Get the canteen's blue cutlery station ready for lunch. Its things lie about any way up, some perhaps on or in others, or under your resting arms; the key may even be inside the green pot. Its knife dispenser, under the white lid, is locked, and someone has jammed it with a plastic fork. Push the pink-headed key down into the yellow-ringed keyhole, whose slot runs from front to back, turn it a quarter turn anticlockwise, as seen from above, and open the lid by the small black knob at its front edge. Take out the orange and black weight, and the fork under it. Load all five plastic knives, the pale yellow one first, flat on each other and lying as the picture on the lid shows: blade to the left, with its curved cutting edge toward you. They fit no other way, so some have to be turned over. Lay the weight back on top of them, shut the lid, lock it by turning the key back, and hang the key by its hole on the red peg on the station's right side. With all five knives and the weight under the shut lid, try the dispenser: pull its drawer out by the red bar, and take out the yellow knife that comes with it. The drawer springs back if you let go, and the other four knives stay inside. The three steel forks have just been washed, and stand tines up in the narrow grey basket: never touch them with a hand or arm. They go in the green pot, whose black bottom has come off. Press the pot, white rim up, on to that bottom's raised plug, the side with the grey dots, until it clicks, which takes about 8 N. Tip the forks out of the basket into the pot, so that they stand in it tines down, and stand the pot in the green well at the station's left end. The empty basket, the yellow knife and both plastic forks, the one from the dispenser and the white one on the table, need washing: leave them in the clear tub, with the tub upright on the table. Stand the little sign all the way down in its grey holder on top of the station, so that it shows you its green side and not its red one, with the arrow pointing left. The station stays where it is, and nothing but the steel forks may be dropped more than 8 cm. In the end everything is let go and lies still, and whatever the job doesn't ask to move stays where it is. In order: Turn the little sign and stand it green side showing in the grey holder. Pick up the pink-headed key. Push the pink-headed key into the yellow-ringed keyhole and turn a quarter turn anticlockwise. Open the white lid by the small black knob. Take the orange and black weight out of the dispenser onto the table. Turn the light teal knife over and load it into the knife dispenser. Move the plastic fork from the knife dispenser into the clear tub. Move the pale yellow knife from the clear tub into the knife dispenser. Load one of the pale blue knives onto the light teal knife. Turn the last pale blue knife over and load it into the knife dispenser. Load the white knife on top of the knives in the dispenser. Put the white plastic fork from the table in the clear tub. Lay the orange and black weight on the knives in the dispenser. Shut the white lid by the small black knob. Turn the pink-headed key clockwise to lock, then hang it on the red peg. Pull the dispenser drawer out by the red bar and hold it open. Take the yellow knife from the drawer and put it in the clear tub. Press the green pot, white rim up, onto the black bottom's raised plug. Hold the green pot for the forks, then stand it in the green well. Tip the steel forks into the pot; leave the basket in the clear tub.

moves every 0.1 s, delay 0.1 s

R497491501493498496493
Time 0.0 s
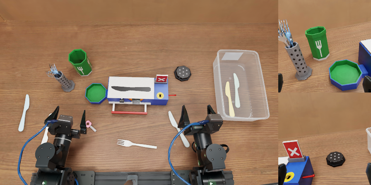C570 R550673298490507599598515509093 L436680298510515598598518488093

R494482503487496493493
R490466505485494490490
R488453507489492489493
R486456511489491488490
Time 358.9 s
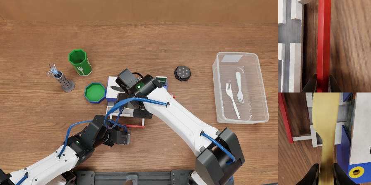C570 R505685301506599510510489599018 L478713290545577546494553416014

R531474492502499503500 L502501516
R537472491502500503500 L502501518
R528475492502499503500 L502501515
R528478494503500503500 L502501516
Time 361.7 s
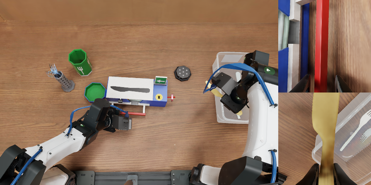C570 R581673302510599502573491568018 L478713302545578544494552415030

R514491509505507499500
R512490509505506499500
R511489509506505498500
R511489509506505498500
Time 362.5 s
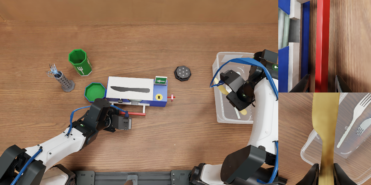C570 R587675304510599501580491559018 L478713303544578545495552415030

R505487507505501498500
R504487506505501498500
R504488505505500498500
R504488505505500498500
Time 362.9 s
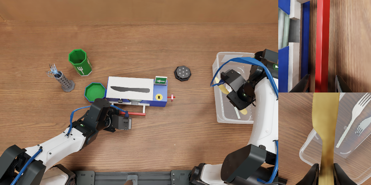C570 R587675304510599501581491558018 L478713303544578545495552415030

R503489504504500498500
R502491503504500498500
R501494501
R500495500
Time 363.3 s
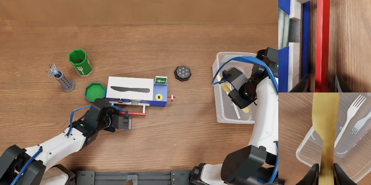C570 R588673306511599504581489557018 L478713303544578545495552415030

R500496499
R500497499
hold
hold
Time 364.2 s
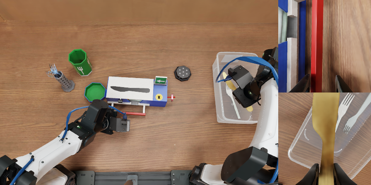C570 R593672307513599507585485550018 L476709299543579543494550414030

R523522512497516502500 L490470489500498498500
R526522514498517501500 L490462490501497497500
R523526511498516501500 L486458495502493494500
R519530510498514501500 L480461496501490493500
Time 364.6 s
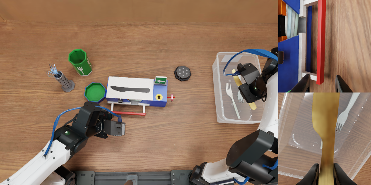C570 R601677311514599505592486536018 L472699294542579543495550413030

R517532508497513501500 L476464494499488493500
R510541504496509502500 L475468496498486492500
R505550500496506502500 L474471498498484491500
R498552494494504503500 L476478498498485492500
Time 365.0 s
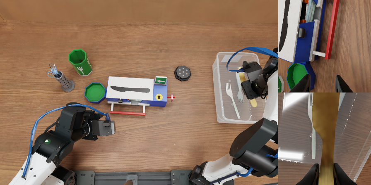C570 R607684316516598508595482525018 L463688292540578548510548413030

R495558489492503505500 L477480498497485491500
R495559489492502504500 L476481498496483491500
R494553488493501504500 L482484499497486491500
R493551487492501504500 L482484499497484491500
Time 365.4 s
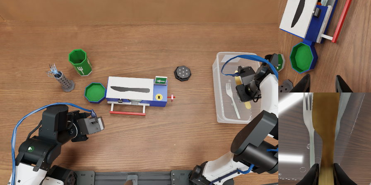C570 R607697317516598508596482523018 L454682290535578552529544415030

R494550488493501504500 L478485498496481490500
R494541488493501504500 L475484498495478489500
R492531486492501504500 L475483499496477488500
R493521488493501503500 L475485499496477488500
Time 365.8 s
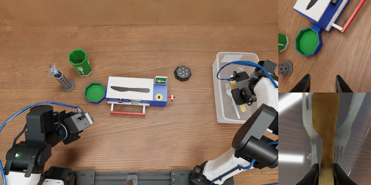C570 R607706317516599506596483523018 L446678289530578555550537421030

R494519489494501503500 L475486499496477488500
R494518489494501503500 L475487499495477488500
R494519490494501503500 L476488500496477488500
R495516491495501503500 L475489501496477488500
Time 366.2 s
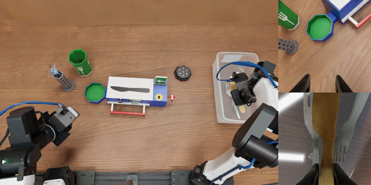C570 R607707316515599505596484523018 L436673288522578559572528437030

R496510494497500502500 L474492501495477488500
R498504497 L472494501495477488500
L472494501495477488500
L473495501495479489500
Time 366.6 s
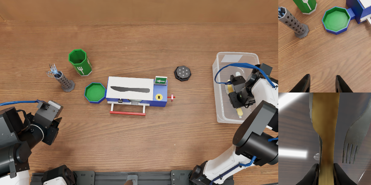C570 R606711314513599501596487523018 L428670287515578560587519455030

L476495502496481490500
L480497502497484491500
L488498502499490494500
L490499501499492494500
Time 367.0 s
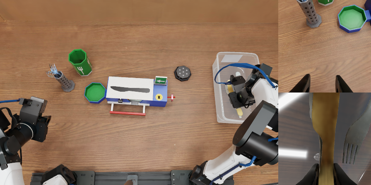C570 R606711314513599501596487523018 L418668287508581559597508476030

L491499501499492495500
L490498501499492495500
L491499501499493495500
L490499501499493495500
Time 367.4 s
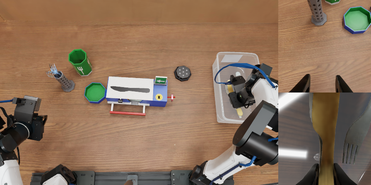C570 R606711314513599501596487523018 L415668287506581558598505483030

L491499501499493495500
L491499501499493496500
L494499501499495497500
L497500501499497497500
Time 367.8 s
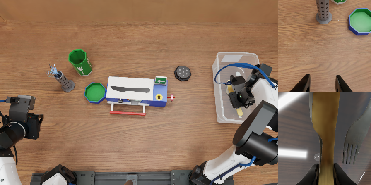C570 R606711314513599501596487523018 L412668287505582557599502489030

L498501501
L498501501
L498501501
L498501501
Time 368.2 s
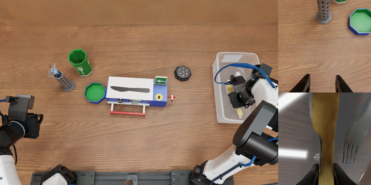C570 R606711314513599501596487523018 L412668288505582557600500491030

hold
hold
hold
hold
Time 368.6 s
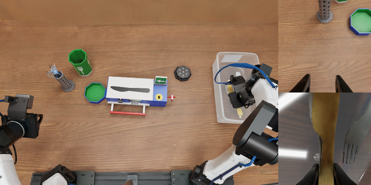C570 R606711314513599501596487523018 L412668288505582556600499492030

hold
R500499500500500500515
R500500500500500500515
R500499501500500500510
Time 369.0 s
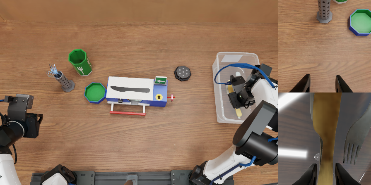C570 R606711314513599501596487524027 L412668288506582557600499492030

R501498501
R501498502
R501498502
R501485502 L511503509503496501510
R501473502 L522506518505492502510
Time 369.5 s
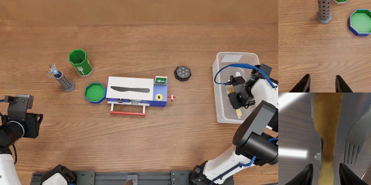C570 R605711313513599500596488524032 L412667289505582558600500492033

R504460507503501498500 L532513520504488501505
R507461512506500496500 L522519508498485498500
R507455513507500496500 L514523510498481499511
R505451510506501496500 L514522516500479501511
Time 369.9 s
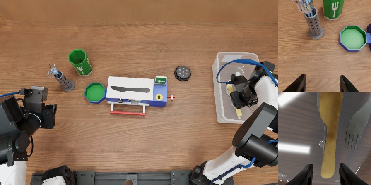C570 R605705312510599496597491524032 L423667297503576565600502494043

R505447510507501496500 L519524520501479502505
R506457511508501496500 L507522510499480502500
R498461506511501497500 L502524512500478503511
R490463498512502500500 L505523518503478505511
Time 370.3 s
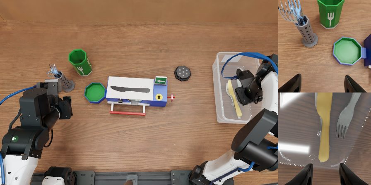C570 R605694312511599498596489524032 L431670305495573568600501506053

R484462493513502502500 L509523522504479505505
R475467486515502504500 L505526522503477506512
R468474482516503507500 L503524523505476507512
R467478483516503507500 L502521521505477507506
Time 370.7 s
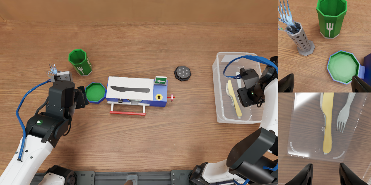C570 R600684308510599509597488522032 L438675316483569570598502522070

R467477486518503507500 L501515523507477507512
R465478485519504508500 L502508527510477507511
R467479485518504509500 L504503528511479506505
R466478485518503509500 L502504528511479507508
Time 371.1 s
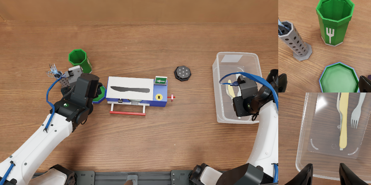C570 R590677301505597525598490518032 L441682325467566568592505540083

R465478485519503509500 L501504529512479507508
R465480485518503509500 L501504528512481507500
R465479485518503510500 L499504527512481507500
R463480484517503511500 L497504527512481507500
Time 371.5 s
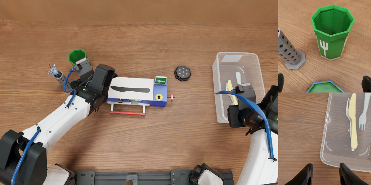C570 R581671294501591542599492514032 L443686336453559566583504556091

R464482484515502511500 L496503526511482507500
R475487491511502509500 L492505525511482507500
R486494498506501507500 L488505522510483508500
R493500501502501506500 L486506518509484508500
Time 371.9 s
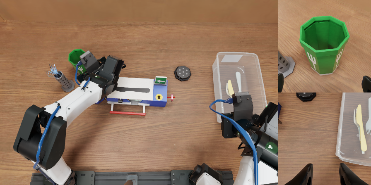C570 R573665289497583555599496512032 L444689347441551562573500569091

R495502500501501504500 L485504512506487508500
R496502500500501504500 L487505505505490507500
R496502500500501503500 L490507501503494506500
R497500500 L492509498502496505500
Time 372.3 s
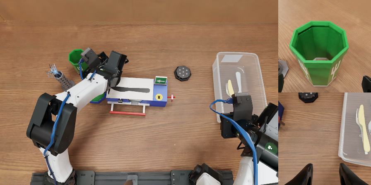C570 R572665289495583556599499511032 L441692352433546558565498576091

R497500500 L493510497501496505500
R498500500 L492512495499496506500
L492514495499497506500
L493513496499497506500
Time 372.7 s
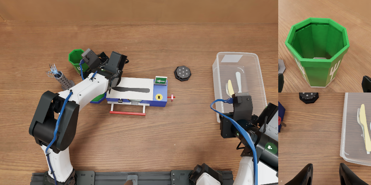C570 R571665289494583556600500510032 L441694353433546558564496577091

L492511494499497506500
L492511493498497507500
L492508493499497506500
L492506492498497506500
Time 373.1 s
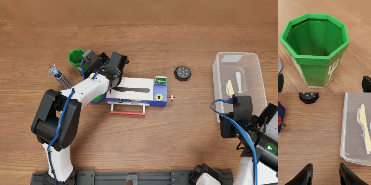C570 R571665289494583556600500510032 L441696354432545558563495577091

L492506492498498506500
L492505492498498506500
L492506492498498507500
L493506492497498506500
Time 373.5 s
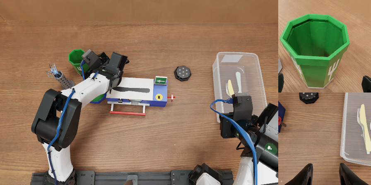C570 R571665289494583556600500510032 L441696354432544558563495578091

L495505494498499505500
L497503496498500503500
L499501498
hold
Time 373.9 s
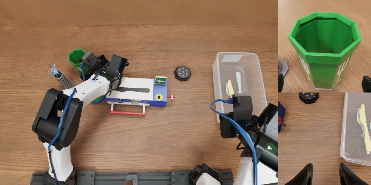C570 R571665289494583556600500510032 L439697352429542556562499579091

hold
hold
L492500507
L485500512500501500500
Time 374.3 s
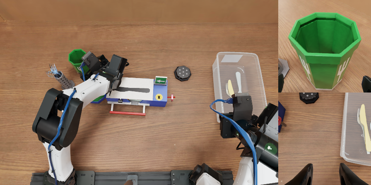C570 R571665289494583556599500510032 L439697352429542556562500578091

L484502511
L486504509497503501500
L491505509497504500500
L492505508496504500500
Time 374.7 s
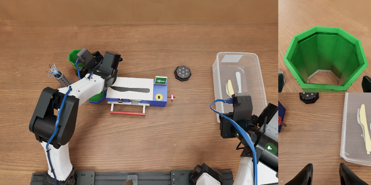C570 R571665289494583556599500510032 L433696356428539557561498579091

L493505507496503499500
L495505506497503499500
L497504507498502498500
L497504507498502499500
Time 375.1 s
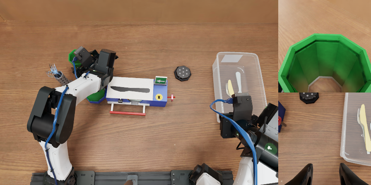C570 R571665289494583556599500510032 L430696358428540557562500578091

L496504508
L497501509
L499500508500502498500
L502499507501502497500
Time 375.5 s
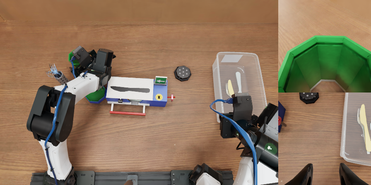C570 R571665289494583556599500510032 L428697359428540556562502578091

L504499506501502497500
L504499506501502497500
L503498506501501497500
L503498506501501498500
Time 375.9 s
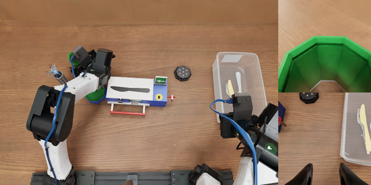C570 R571665289494583556600500510032 L428698359428541557563502578091

L503498505
L502497505
L501497504
L501497502
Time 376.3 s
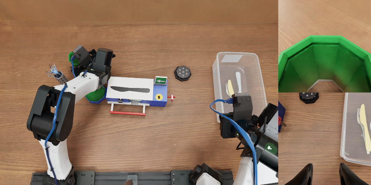C570 R571665289494583556600500510032 L429698360429542557563501577091

hold
hold
hold
L500500500501500500460
L500500500501500500460
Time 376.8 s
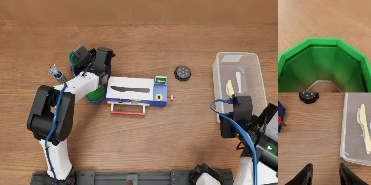C570 R571665289494583556600500510032 L429697360430542558564500577083

L500500500500500500460
L500500500500500500460
L500500500500500500460
R485501502500500506509 L500489500
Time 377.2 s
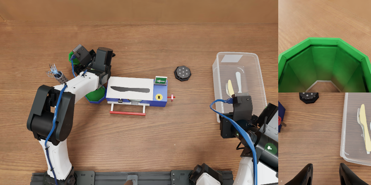C570 R571665289494583556600500510032 L429697360430542558564500577075

R470503503500501512509 L500478499
R463503504500503515500 L500470500
R460503504500505518509 L503462498503500497490
R459502506500506520509 L506455496505500494490
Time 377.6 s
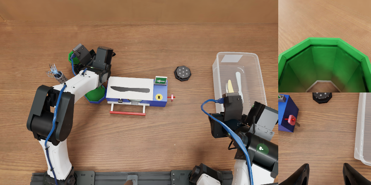C570 R562667289485582555599509513043 L429697359429544555564506577075

R461502506500507520500 L509449497508500491490
R460501506499508521509 L516449495511499486490
R458501505498508521508 L521453491511499483490
R460501505498508520500 L525459489511499481490
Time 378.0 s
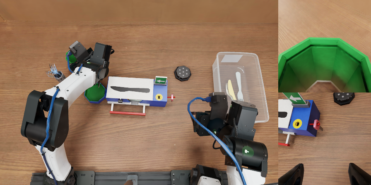C570 R548668291472578555596526513055 L429690356431550553563505577075

R461502505497508520509 L527462488512500479490
R461502505497509520509 L526464487512500478490
R464503505496509519505 L524466486511499479490
R464503504495509519509 L522469484509499479490
